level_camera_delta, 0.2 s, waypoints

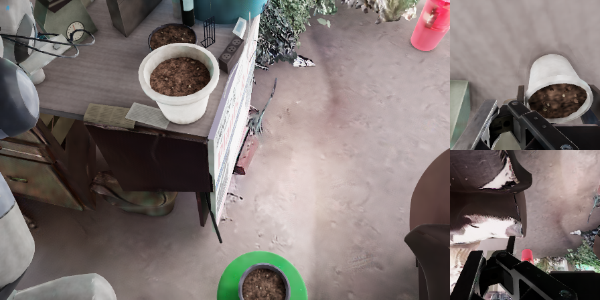R 508 533 112, 19 87 46, -92 -1 40, 88. L -573 787 785, -30 93 21, -58 0 -82, 70. Camera 1111, 0 84 54, 100 0 0

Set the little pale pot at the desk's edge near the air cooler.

R500500500500500500501 L500500500500500500466
